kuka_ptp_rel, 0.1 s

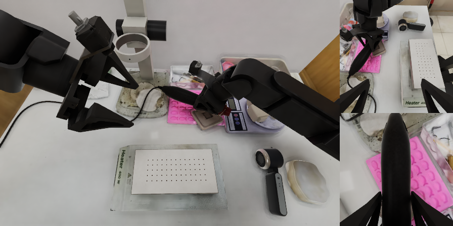R joints -36 35 54 -111 -52 2 74, 490 -72 87, 22 43 -88, 87 -50 -3, 45. L joints 97 -62 -107 132 82 -20 -31, 369 97 261, 0 -74 -67, -100 0 0, 80. Torso joints 80. Base. Camera 218 25 485, 50 0 -87, 0 -100 0

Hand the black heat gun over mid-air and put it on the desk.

R: PTP_REL {A1 -0.49, A2 0.23, A3 0.07, A4 -0.51, A5 -0.06, A6 0.11, A7 -0.01}
R: GRIP(24.7)
L: GRIP(80.0)
